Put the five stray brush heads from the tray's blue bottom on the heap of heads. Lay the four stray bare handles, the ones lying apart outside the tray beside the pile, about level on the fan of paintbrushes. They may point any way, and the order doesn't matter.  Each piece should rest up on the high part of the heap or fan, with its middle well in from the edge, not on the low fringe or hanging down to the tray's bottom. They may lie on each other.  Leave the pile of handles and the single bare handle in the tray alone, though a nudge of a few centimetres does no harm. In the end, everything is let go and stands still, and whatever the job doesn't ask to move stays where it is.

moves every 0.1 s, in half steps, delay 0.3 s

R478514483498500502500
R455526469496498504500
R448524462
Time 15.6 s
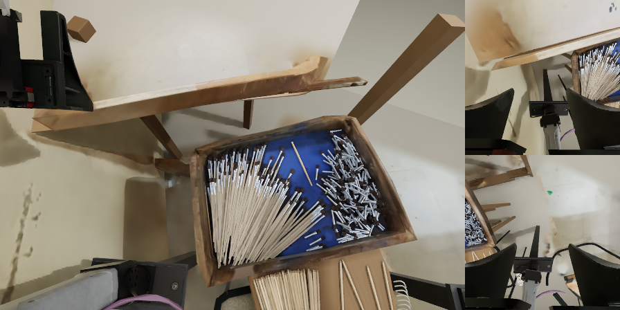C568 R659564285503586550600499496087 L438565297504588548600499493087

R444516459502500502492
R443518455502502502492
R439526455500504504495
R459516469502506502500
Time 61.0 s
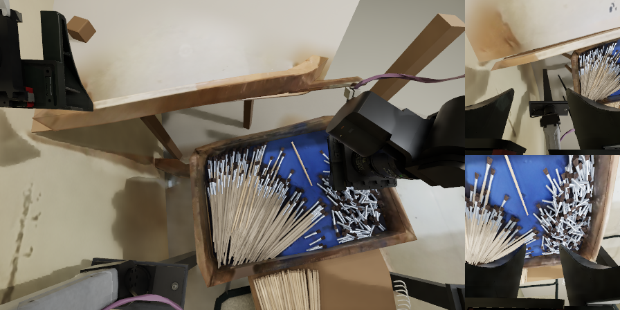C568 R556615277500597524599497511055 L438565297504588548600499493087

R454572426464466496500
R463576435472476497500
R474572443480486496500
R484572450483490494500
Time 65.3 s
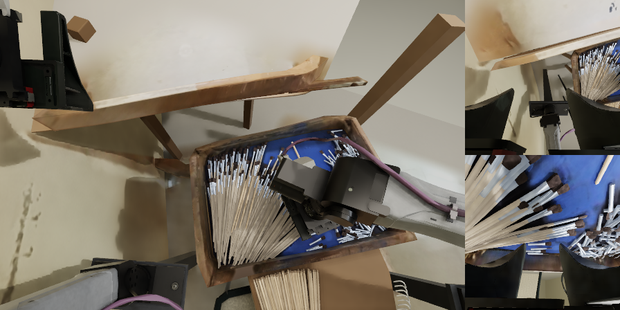C568 R545638256504600498593497537056 L438565297504588548600499493087

R495494493
R494496495
R494498495
R494502495
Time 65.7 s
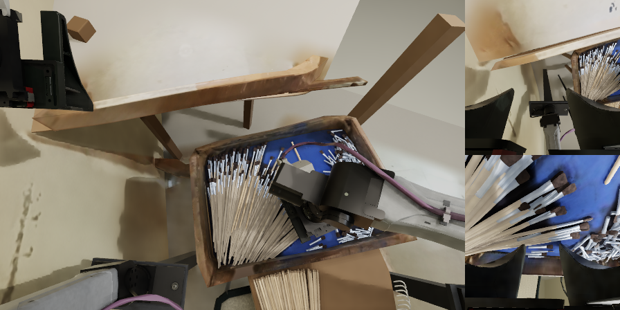C568 R545639255503600498593498537056 L438565297504588548600499493087

R496502496
R496500496
R496502496
R496500496
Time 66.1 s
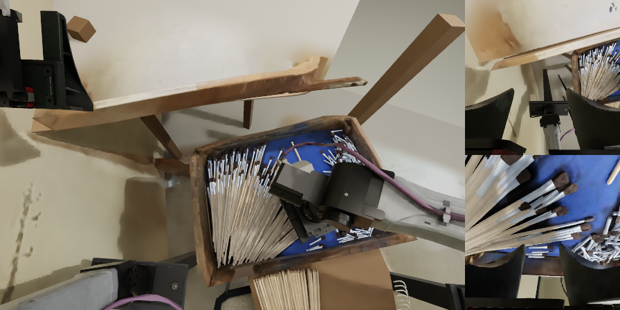C568 R545640255502600498593499537056 L438565297504588548600499493087

R496500496
R496502496
R498500496
hold
hold
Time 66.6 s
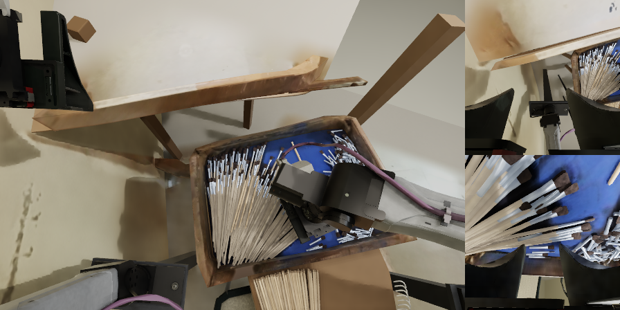C568 R544640255502600498593499538056 L438565297504588548600499493087

hold
R502500498500498498494
R502500498500498498494
R502500500500498500487
R504500502500500500487
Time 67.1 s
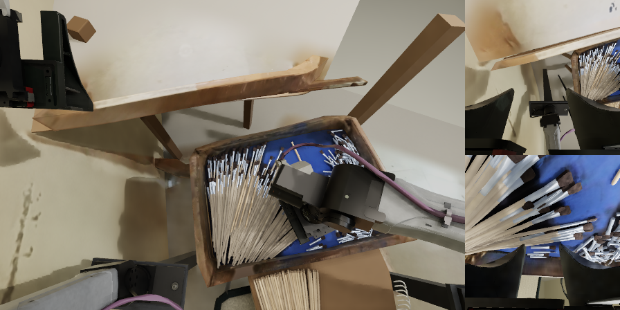C568 R544640255501600498592500538054 L438565297504588548600499493087

R506500505500500498487
R503500506500502500487
R503500506500502500487
R503500506500500500487
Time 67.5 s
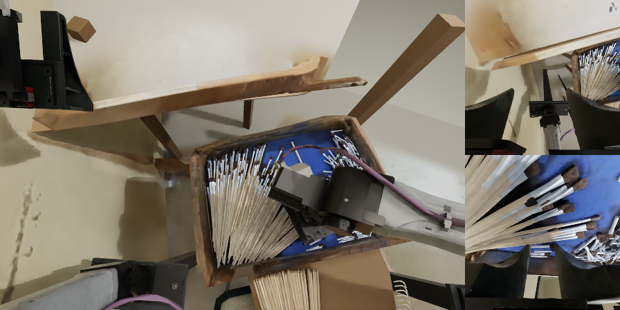C568 R544640254501600498592500539038 L438565297504588548600499493087

R502500504500500500494
R502500502500500500494
R502500502500500500494
R500500502500500500504
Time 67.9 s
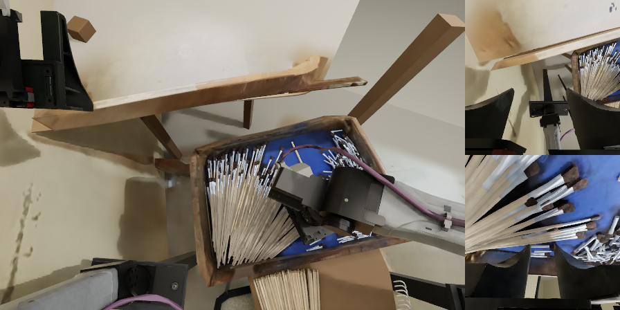C568 R544640254501600498592500539038 L438565297504588548600499493087

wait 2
R493472509507502507500
R486444517514502516500
R482416518516502522500
R478394518517502528500
R513398524510500517500
R551414532504502504500
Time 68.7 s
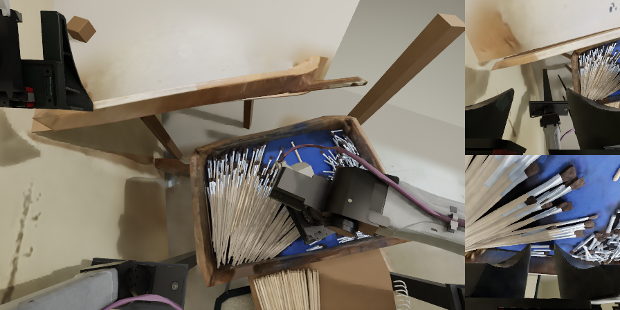C568 R543636255498600501592502539038 L438565297504588548600499493087

R572444542498502496500
R575466551497500494500
R560478541497498494500
R556492541494496495500
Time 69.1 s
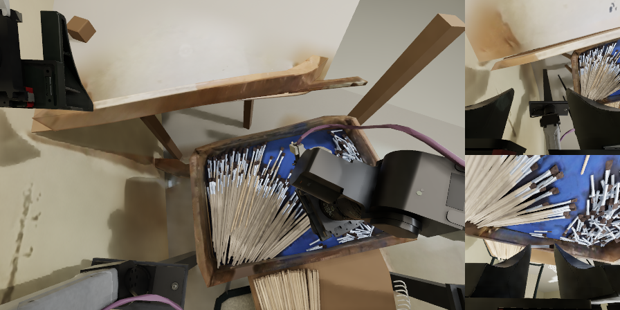C568 R549621260492600505592505538038 L438565297504588548600499493087

R555502545494494495500
R552506542494494495500
R542516535494496497500
R534526522494496497500
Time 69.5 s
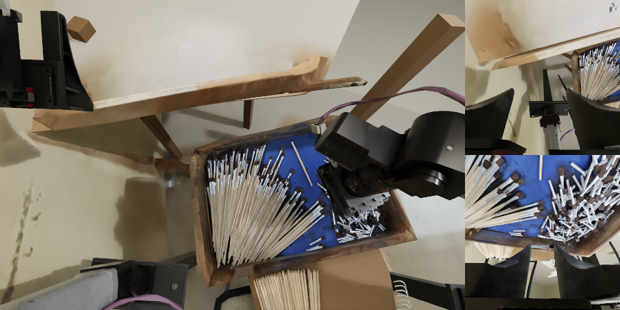C568 R559621268497600503593502537038 L438565297504588548600499493087

R526530515494496497500
R516526516496496500500
R511518511
R507522507
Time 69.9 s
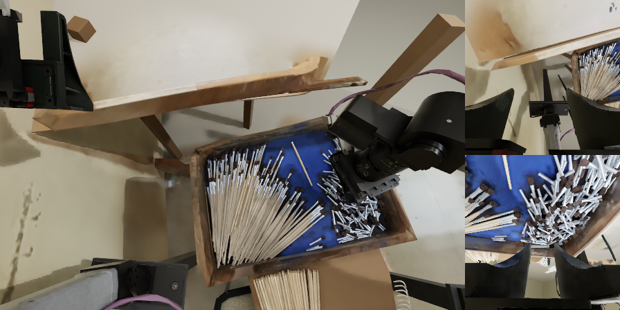C568 R567625273501600500593499538038 L438565297504588548600499493087

R504524504
R504524502
R504522502
R504522502
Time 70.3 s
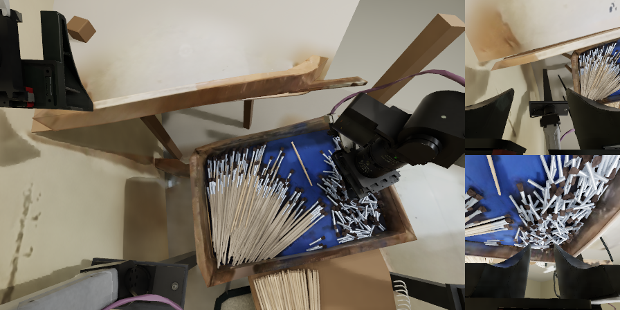C568 R569627275501600500592499539038 L438565297504588548600499493087

R502520504
R500516504
R498512502
R498510500
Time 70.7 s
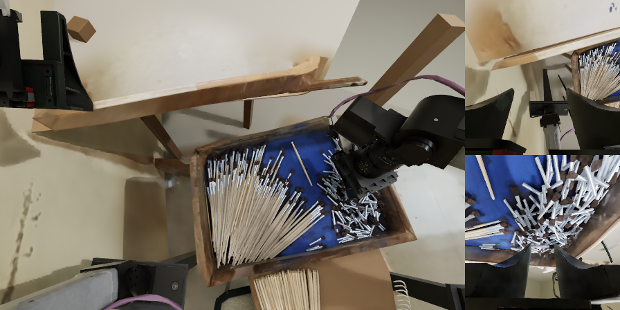C568 R570630276501600500592499539038 L438565297504588548600499493087

R496510500
R496510500
R496508500
R498508498
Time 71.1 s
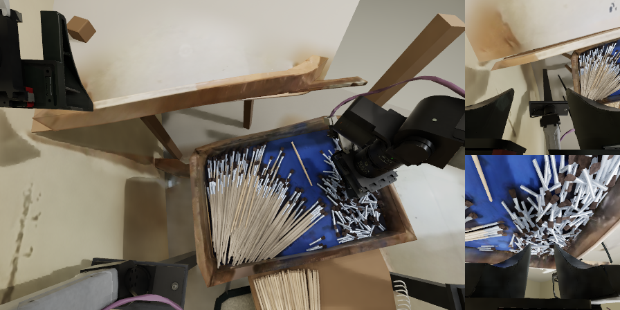C568 R570631276501600500592499539038 L438565297504588548600499493087

R498508498
R498508498
R500508498
R500504498
hold
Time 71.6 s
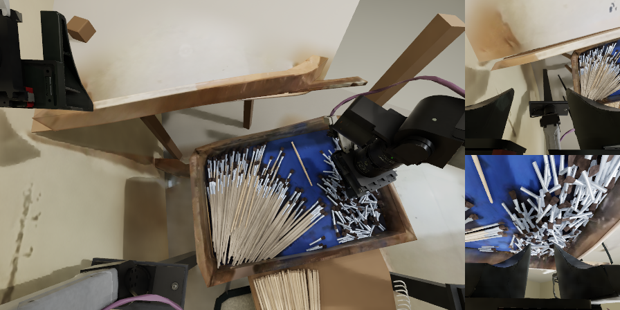C568 R570631277501600500592500539038 L438565297504588548600499493087

hold
R500500500498500498514
R500500500500500498512
R500500500500500500508
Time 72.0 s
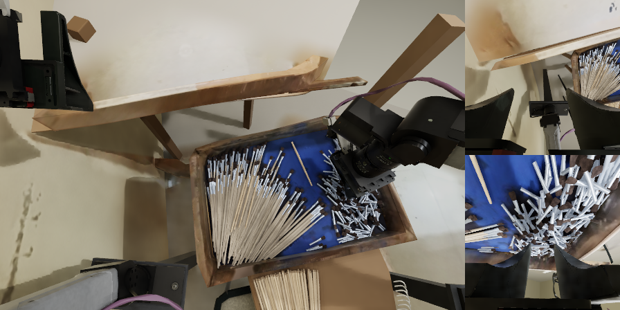C568 R570632276501600499592500539038 L438565297504588548600499493087

R498494502
R500494502
R498494502
R498494502
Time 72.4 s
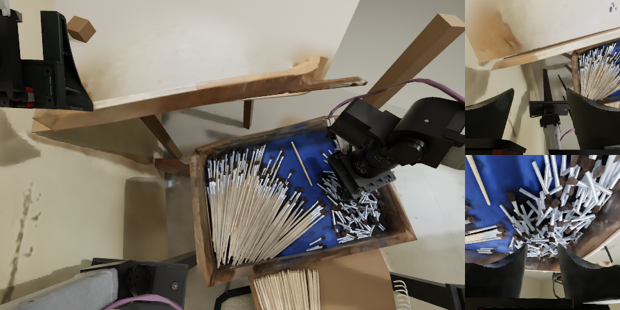C568 R570633276501600499592499539049 L438565297504588548600499493087

R498494502
R493456507509500509500
R489418511518500518500
R467416488516500516507
R450424464511500511507
R445452453506500505500
R437470438502498502500
R437478436500502500500
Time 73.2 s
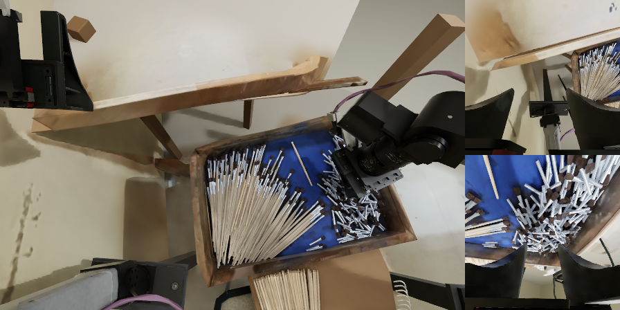C568 R568625276497600502592502539056 L438565297504588548600499493087

R435486438498502498500
R435502434496504496500
R435514432497504494500
R439518435496504496500
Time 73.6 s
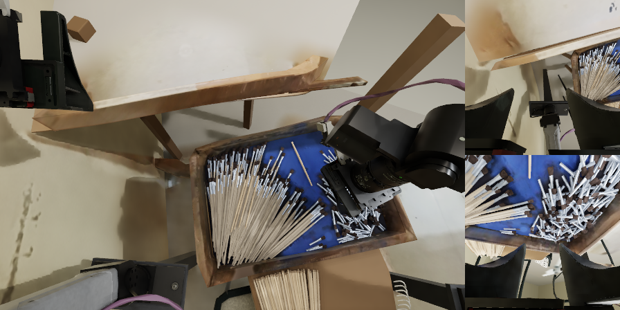C568 R559620265497600502591502542056 L438565297504588548600499493087

R450540448
R462554461
R475562471498506498500
R493554473497504492500
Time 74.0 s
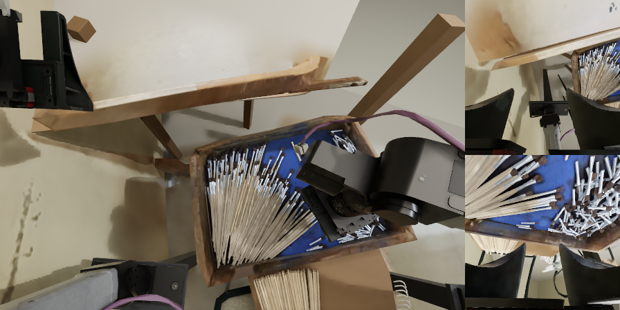C568 R550623255501600500590500543056 L438565297504588548600499493087

R501554476497502492500
R500550480
R504546482
R504542482
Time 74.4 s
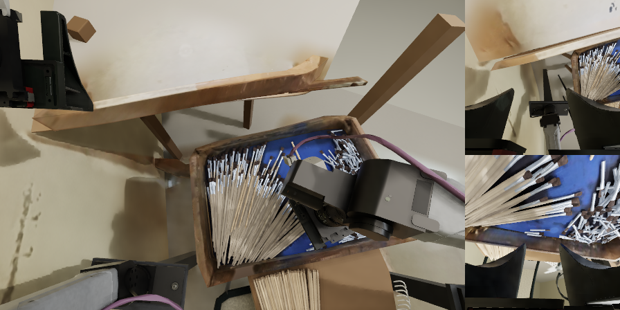C568 R546629253500600500591500542056 L438565297504588548600499493087

R504534482
R502532482
R502532484
R502532484
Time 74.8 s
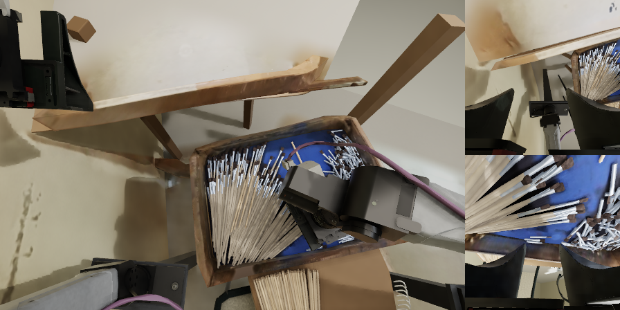C568 R546633253500600500591500541056 L438565297504588548600499493087

R502532484
R502530484
R502530484
R504530484
